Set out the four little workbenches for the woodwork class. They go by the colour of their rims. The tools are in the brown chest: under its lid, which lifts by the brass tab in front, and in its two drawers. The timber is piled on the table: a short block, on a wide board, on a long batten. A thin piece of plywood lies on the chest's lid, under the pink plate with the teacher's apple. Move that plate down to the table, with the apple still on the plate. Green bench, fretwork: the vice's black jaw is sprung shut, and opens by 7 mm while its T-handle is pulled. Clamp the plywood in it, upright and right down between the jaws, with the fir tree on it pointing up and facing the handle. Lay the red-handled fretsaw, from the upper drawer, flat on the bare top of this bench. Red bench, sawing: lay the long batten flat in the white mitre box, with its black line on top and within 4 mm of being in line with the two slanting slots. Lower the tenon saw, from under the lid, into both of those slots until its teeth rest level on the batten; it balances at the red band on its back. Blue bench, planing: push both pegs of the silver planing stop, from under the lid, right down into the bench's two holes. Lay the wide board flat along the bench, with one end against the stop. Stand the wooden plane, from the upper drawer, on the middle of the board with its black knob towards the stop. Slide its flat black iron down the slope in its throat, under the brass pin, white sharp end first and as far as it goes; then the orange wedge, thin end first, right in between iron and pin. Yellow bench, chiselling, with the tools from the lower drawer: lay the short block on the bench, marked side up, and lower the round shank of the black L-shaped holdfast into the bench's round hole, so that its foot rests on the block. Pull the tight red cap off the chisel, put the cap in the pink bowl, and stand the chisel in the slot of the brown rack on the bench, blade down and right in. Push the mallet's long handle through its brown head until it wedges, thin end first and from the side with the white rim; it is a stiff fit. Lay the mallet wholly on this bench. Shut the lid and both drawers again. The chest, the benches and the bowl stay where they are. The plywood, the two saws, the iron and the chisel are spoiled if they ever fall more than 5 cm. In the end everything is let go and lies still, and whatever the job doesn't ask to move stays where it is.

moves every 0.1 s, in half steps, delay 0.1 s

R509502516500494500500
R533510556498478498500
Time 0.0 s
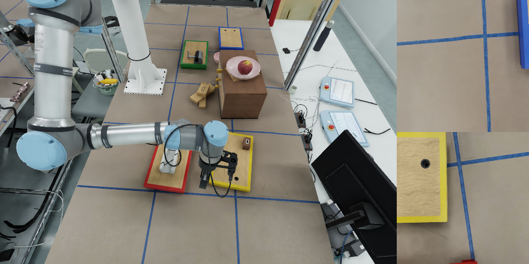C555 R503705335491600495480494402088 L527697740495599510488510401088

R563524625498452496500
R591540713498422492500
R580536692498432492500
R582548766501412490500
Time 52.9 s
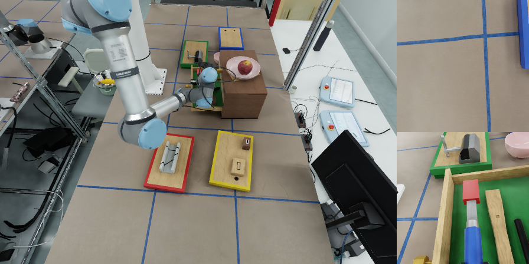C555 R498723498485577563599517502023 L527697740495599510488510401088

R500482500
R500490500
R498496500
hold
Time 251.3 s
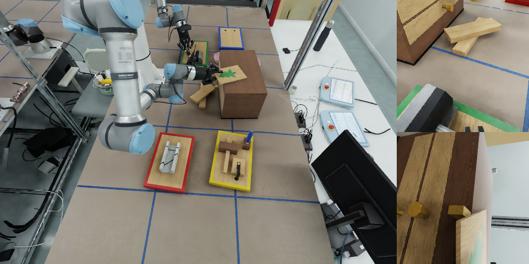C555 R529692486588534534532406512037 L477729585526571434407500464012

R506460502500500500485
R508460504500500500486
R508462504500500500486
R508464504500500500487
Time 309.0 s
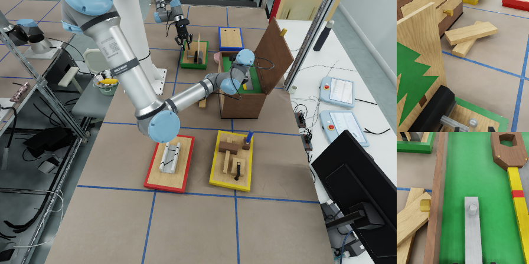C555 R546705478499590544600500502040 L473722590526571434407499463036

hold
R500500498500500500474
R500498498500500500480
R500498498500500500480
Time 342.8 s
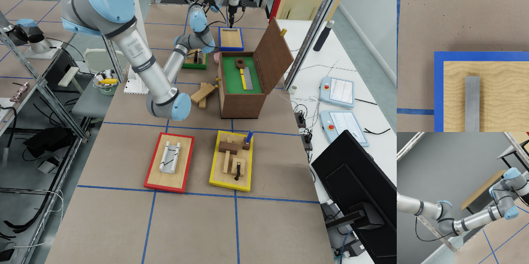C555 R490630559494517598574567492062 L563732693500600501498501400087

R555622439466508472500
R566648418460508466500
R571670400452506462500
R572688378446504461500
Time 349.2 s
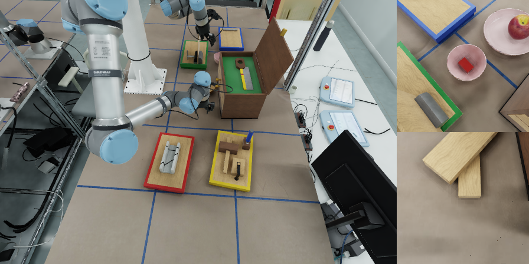C555 R501731447501598521600500494062 L510691561524593529569505428087

L496498496
hold
L499506490
L502522462
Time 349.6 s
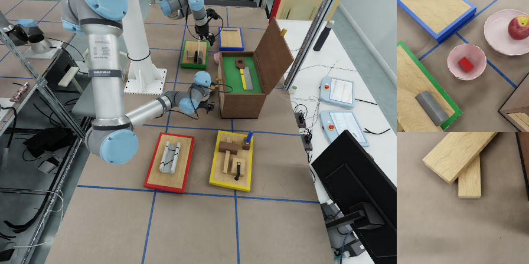C555 R501731447501598521600500494062 L509690561524592529570504428087

L506548424498500500500
L510578377
L507608335496498500500
L502632304496496500500
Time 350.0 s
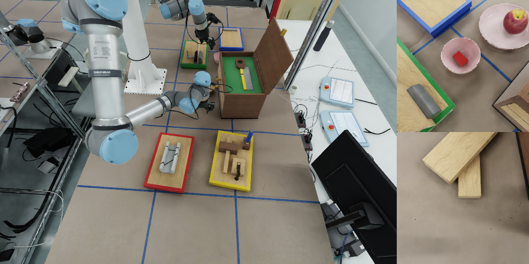C555 R501731447501598521600500494062 L510695553524593529570504429087

L491648284494496500500
L489618330496496500500
L479622331494496500500
L471624335494496500500
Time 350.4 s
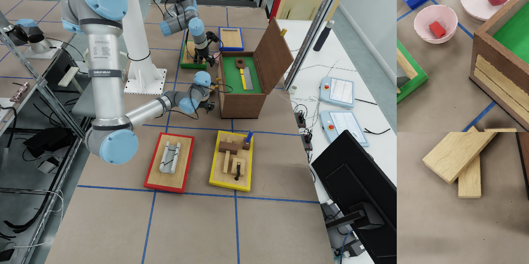C555 R501731447501598521600500494062 L509711529524593527571502430087

L461628334494496500500
L456624344496496500500
L457608366
L465582402498498500500
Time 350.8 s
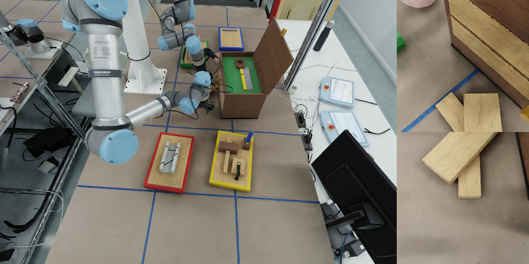C555 R501731447501598521600500494062 L505725510523594526572501431087

L475554437
L486532465
L493518482
L498510492
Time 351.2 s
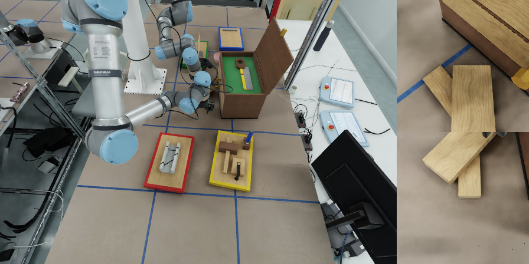C555 R501731447501598521600500494062 L502733500523594525573500431087

L500506496
L500504500
hold
hold
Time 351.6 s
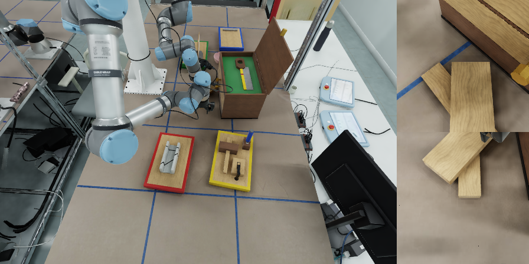C555 R501731447501598521600500494062 L501734499523594525573500431087

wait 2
L504508504
L506518506
L508526508
L511530509
L511532511
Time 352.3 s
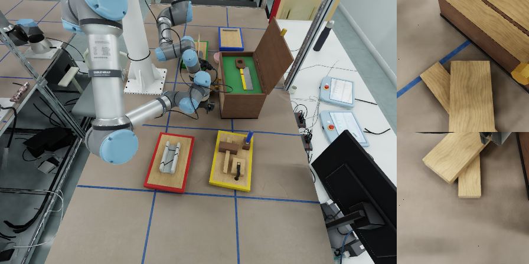C555 R501731447501598521600500494062 L502735499523594525572500431087

L511532511
L511530511
L511528511
L511526511
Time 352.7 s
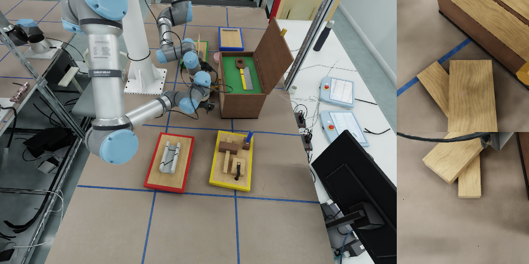C555 R501731447501598521600500494062 L502739500523594525572500431087

L509520510
L509518510
L509516510
L509516510
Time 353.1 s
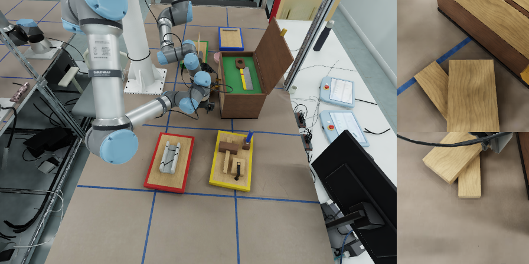C555 R501731447501598521600500494062 L503741501523594525572500431087

L509516510
L506514508
L506514508
L506512508
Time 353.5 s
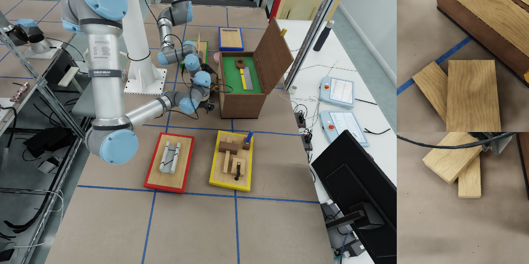C555 R501731447501598521600500494062 L504743501523594525572500431087

L506512508
L506510506
L506508506
L506508506
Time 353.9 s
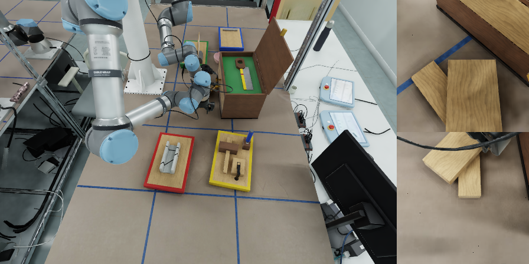C555 R501731447501598521600500494062 L504744502523594525572500431087

L506508506
L506508506
L506508508
L506510508
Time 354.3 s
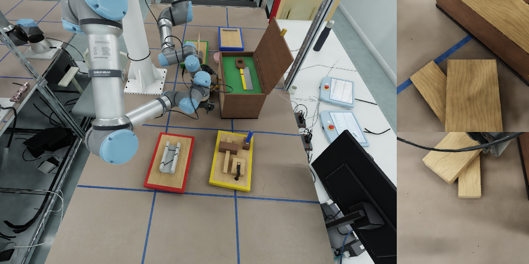C555 R501731447501598521600500494062 L504745502523594525572500431087

L506510508
L506510508
L506510506
L504508506
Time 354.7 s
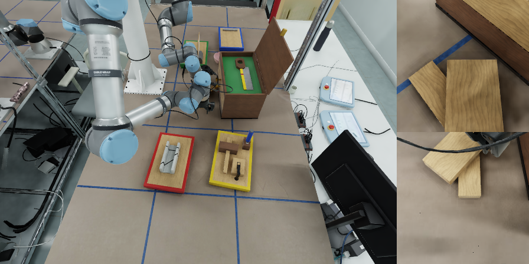C555 R501731447501598521600500494062 L504746502523594525572500431087

L504506506
L504504506
L504502506
L504502506
L504500504
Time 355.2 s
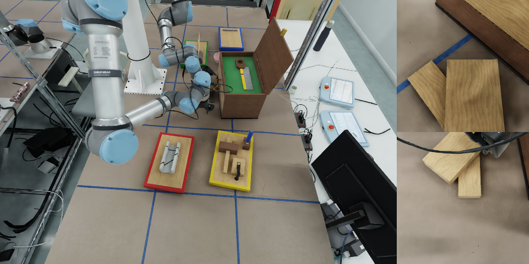C555 R501731447501598521600500494062 L504746502523594525572500431087

L504500504
hold
hold
hold
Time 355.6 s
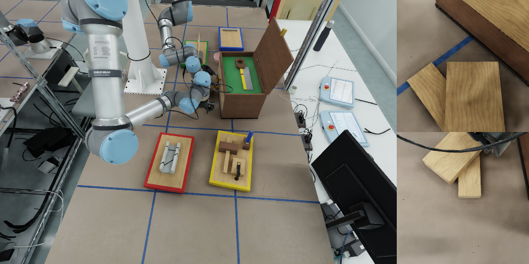C555 R501731447501598521600500494062 L505747503523594525573500431087

hold
L498498498500498500460
L498498498500498500460
L498498498500498500460
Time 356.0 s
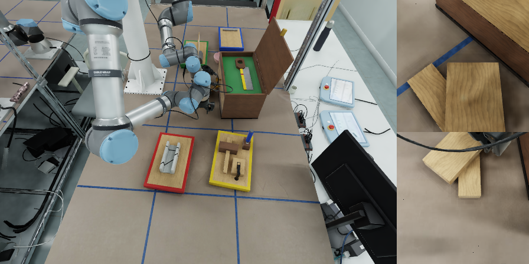C555 R501731447501598521600500494062 L505747503523594525573501431087

hold
L500498496500500500460
L500498496500500500460
L500500496500500500460
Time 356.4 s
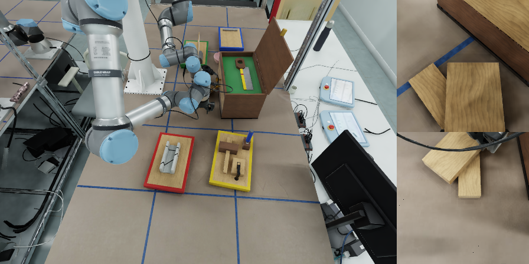C555 R501731447501598521600500494062 L505747503523594526573501432067

L500500498500500500460
hold
hold
hold
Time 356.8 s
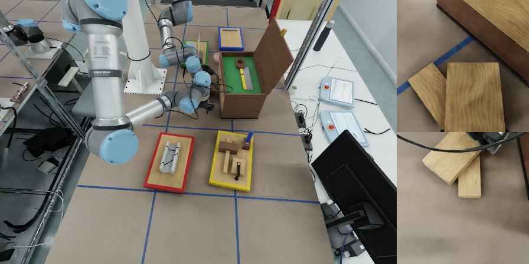C555 R501731447501598521600500494062 L505746503523594526573501432067

hold
L496490500
L494480500
L492468500
L490460503
L490466505
L490464505
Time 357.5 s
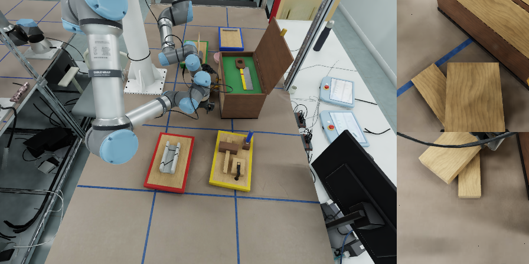C555 R501731447501598521600500494062 L504743502523594525573500432067

L490464505
L492472504
L494482504
L496492504
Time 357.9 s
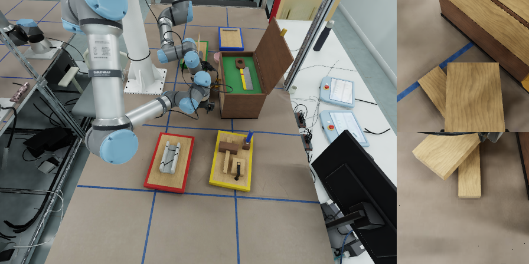C555 R501731447501598521600500494062 L503738502523594525573500432067

L496498504
L498500504
L498502504
L498502504
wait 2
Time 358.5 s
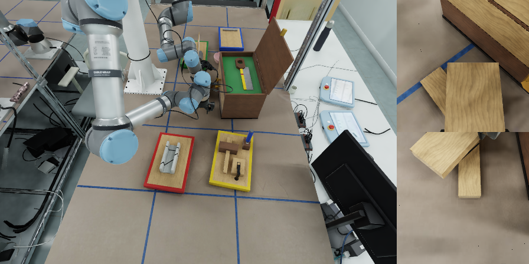C555 R501731447501598521600500494062 L503738503523594525573500432067

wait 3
L500492504
L503474520500498500490
L506446544504494498490
L512412573506490498490
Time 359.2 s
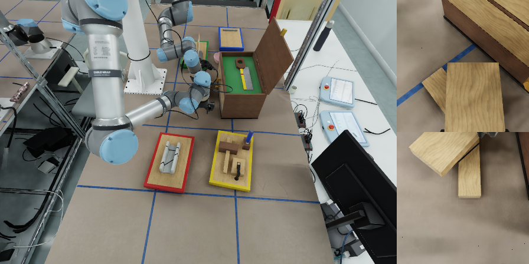C555 R501731447501598521600500494062 L503737504523594526573501432067

L516378607508486496490
L511350642510482495490
L507332670512480495490
L498320694514478495490
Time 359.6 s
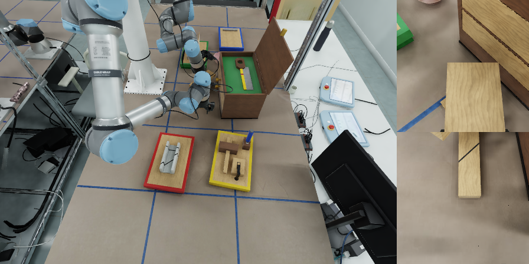C555 R501731447501598521600500494062 L504724515523593530577502436067

L496360656510482495490
L491362665510482495490
L485368665510484495490
L481372669510484495490
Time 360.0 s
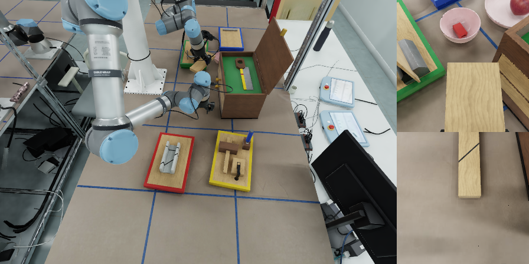C555 R501731447501598521600500494062 L503705535522591536582503442067

L480384659508486496490
L483410627506488498490
L489440587504492498490
L493464552502494500490
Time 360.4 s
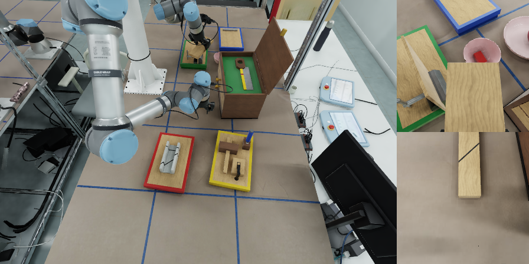C555 R501731447501598521600500494062 L501692554521589540585504447067

L497482528
L501490514
L502496506
L502496502
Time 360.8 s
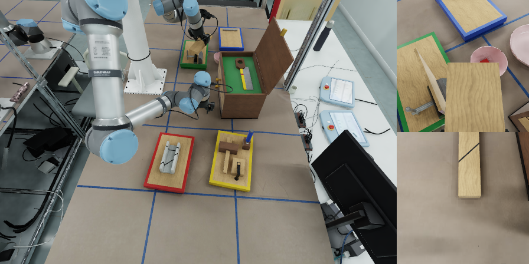C555 R501731447501598521600500494062 L500689558520589541586504449067

hold
L510506505
L533526520500494500490
L569556546500488500490
L611590584500480500490
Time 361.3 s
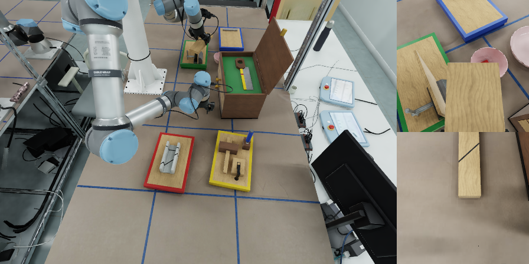C555 R501731447501598521600500494062 L502689560520589541586504450067

L655622630500474500490
L632604613500478500490
L658618656498472500490
L679628701496468500490
